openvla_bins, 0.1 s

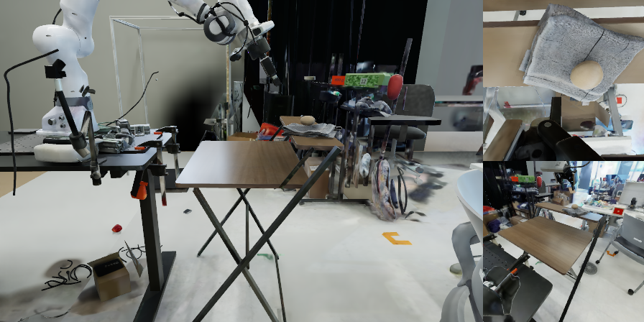R 130 -280 1125, 50 84 22, 4 -28 96, 72. Camera 357, 0 -96 -28

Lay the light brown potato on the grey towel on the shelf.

128 128 128 128 128 128 208
